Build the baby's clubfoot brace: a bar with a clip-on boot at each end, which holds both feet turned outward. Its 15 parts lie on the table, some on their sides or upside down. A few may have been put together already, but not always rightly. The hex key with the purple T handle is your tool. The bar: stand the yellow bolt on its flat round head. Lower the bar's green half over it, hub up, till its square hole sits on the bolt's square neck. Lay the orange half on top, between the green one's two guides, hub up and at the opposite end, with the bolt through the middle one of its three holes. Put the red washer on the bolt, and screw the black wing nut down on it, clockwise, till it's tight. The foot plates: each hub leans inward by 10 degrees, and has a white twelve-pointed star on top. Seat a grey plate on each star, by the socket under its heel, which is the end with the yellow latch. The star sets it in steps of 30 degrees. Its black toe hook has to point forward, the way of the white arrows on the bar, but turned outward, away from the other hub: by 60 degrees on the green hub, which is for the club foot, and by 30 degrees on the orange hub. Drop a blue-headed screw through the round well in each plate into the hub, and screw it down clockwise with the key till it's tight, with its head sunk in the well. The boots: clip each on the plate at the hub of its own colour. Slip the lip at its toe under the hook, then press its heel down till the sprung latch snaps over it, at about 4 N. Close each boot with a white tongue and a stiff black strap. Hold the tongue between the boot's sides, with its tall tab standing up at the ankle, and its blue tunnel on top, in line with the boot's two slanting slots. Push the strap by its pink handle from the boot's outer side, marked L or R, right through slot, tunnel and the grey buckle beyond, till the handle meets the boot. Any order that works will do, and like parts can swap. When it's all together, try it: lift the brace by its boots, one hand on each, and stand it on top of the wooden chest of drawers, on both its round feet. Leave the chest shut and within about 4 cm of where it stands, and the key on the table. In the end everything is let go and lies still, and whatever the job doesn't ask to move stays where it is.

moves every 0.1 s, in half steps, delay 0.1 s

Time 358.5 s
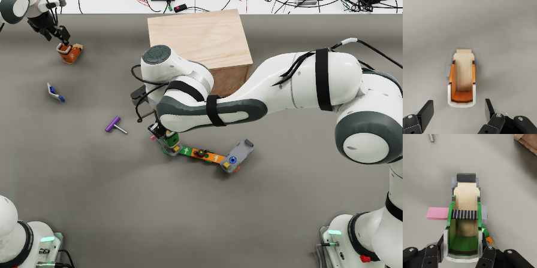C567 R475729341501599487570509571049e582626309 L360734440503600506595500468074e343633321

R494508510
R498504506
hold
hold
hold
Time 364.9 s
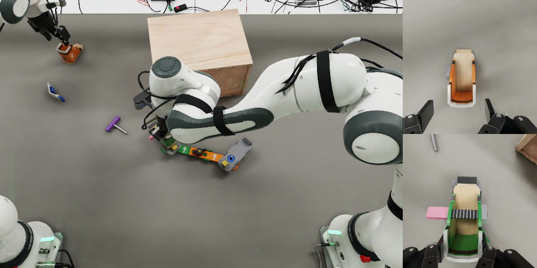C567 R474732342493600495569509572049e585623307 L360734440503600506595500468074e343633321

R498502502
hold
hold
hold
hold
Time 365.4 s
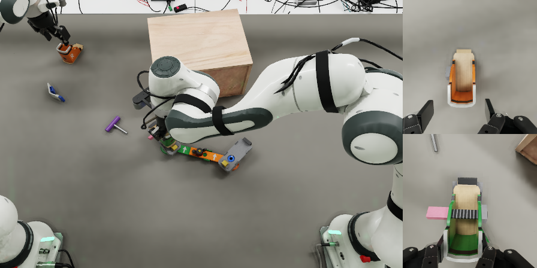C567 R474732342493600495569508572049e584623307 L360734440503600506595500468074e343633321

hold
R502502500
R502502500502502502490
R502504500
R504506498504502504490
R504506498506502506490
R504508496506502506490
R508508496508502506490
R512508496508502506490
R514508494510502506490
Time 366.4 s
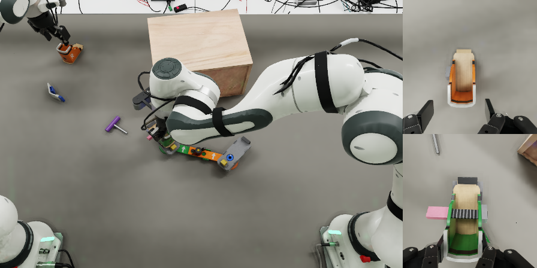C567 R473733342491599496568510572049e584623307 L360734440503600506595500468074e343633321

R516508495510502506490
R516508495512504506490
R518508495512504506490
R518508495512504506490
R518508495512504506490
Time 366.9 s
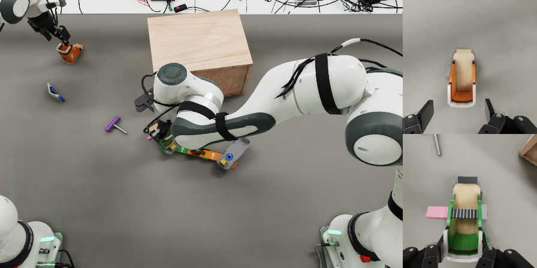C567 R473734341487599499568510573049e585621306 L360734440503600506595500468074e343633321

R518508495512504508490
R516508495512504508490
R516510495512504506490
R516510495512504506490
R516510495510504504490
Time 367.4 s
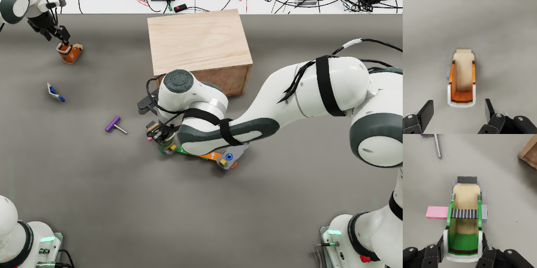C567 R473736341483599503568510573049e586620305 L360734440503600506595500468074e343633321

R516512495508504504490
R514514496508504502490
R512518496506504502490
R512518496506504502490
R514518496506504502490
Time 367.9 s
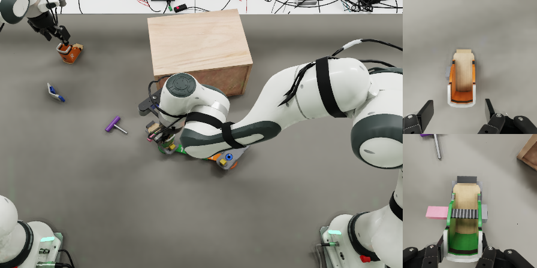C567 R473736341482598504568509573049e586619305 L360734440503600506595500468074e343633321

R514518496506504502490
R514518496506504502490
R514518494
R514518494
R514518494
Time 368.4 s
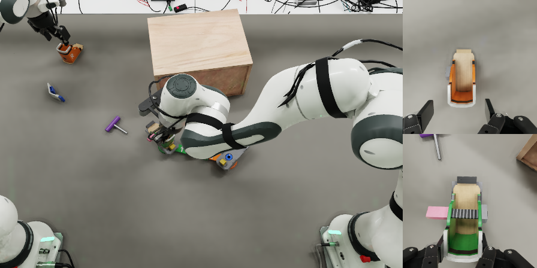C567 R473736341482598505568509573049e586619305 L360734440503600506595500468074e343633321

R514518494
R514518494
R514518494
R514518494
R514518494
R514518494
R508508498 L500520500504502498500
R502502500 L502536502506502496500
R500498500 L500540502508502496500
L500546504508502496500
L498544506508502498500
L498540508508502498500
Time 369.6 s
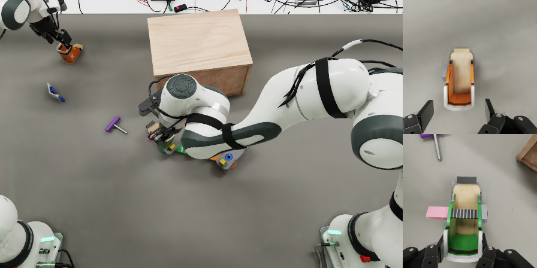C567 R473736341481598505568509573049e586619305 L360739439505600508594498467074e342633321

L500538510508504500500
L498534512508504500500
L498532514508502500500
L496532514506502500500
L496534514506502502500
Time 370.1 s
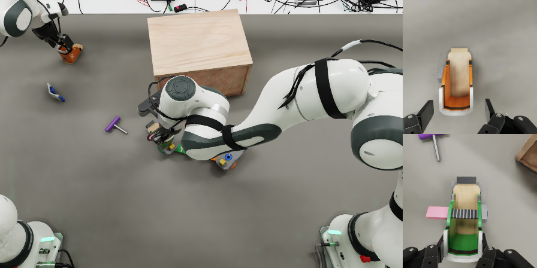C567 R472736341481598507569508572049e586619304 L361743439506599510594498467074e341634321

R504498500 L495530516506502502500
R506498500500498500521 L495524516506502502500
R506498500500498500521 L495520516506502502500
R506498500500498498521 L493516516506502504500
R506500500500498498514 L494514514504502504500
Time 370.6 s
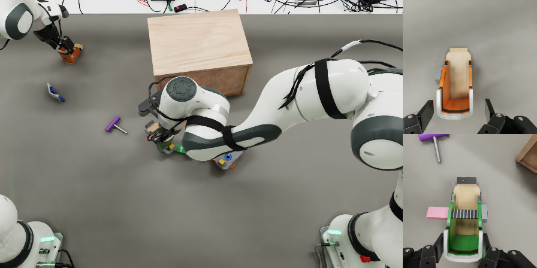C567 R472736341480598507569509572067e586619304 L361745439507599511594497467074e340635321

R508500500 L494514514504502504500
R508500498 L496514512
R506500500 L498512512
R506500500 L498506510
R504500500 L498500508
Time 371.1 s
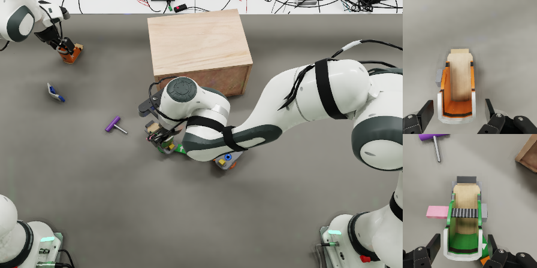C567 R472736341481598507569508572069e586619304 L360747440506599512594499465074e340636322

L500496506
L502496504
L502498502
hold
L504500498
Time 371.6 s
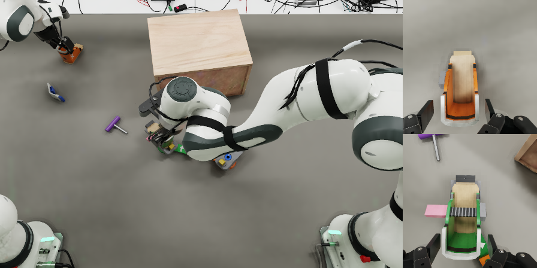C567 R473736341481598507569508572069e586618304 L360747441505599513594499466074e340636322

hold
hold
hold
hold
hold
hold
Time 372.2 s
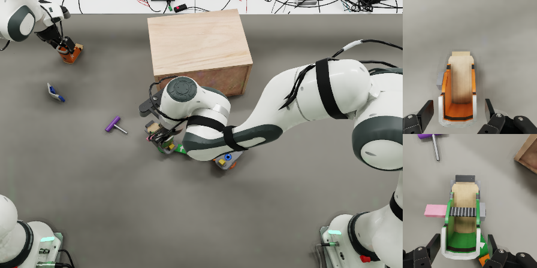C567 R473736341482598507569508572069e587618304 L360747441505599513594499466074e340636322

hold
hold
Le526486501
Le554476504
L504496500e580466505
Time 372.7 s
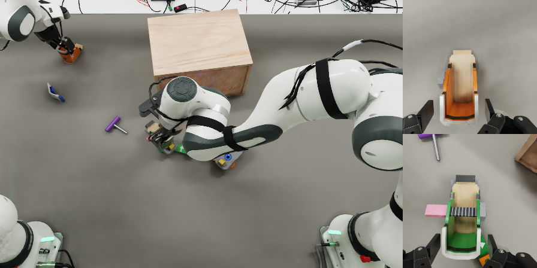C567 R473736341482598507569508572069e587618304 L359749441505599512594499467074e343636323

L504486500e596460501
L502478500
L498480496
L494490492
L490506490
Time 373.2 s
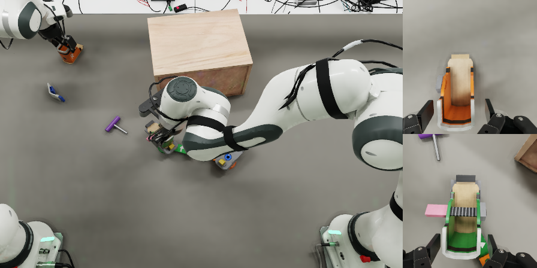C567 R473736341481598507569508572069e587618304 L361745442503599513594501466074e354632324

L490512492
L496510496
L504504500
L508498502
L506498504
